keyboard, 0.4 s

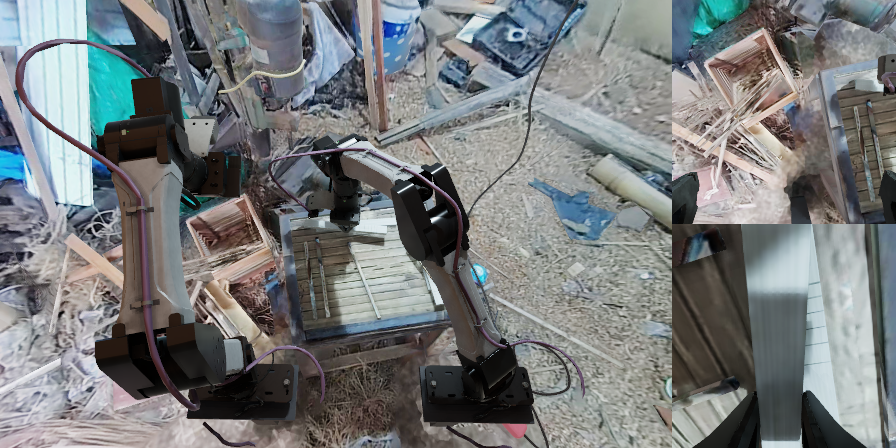R 19 831 520, 2 100 -6, 12 6 99, 20. L -227 554 434, 1 89 46, 100 0 -2, 90. Camera 869, -1 85 53, 100 1 0

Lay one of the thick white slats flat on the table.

R> a3 r2 s33 e17 x13
